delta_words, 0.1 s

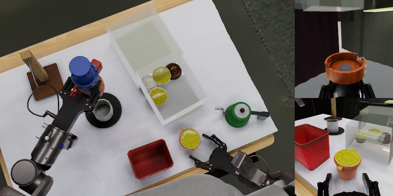R 154 1186 165, -81 28 51, 53 0 85, 67. L -146 952 299, 46 1 89, -89 0 46, 48. Camera 1214, 0 97 26, 100 0 0

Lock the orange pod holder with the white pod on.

R left 14 down 3 away 10 tipaway 0 open 1 L right 0 tipaway 0 close 14
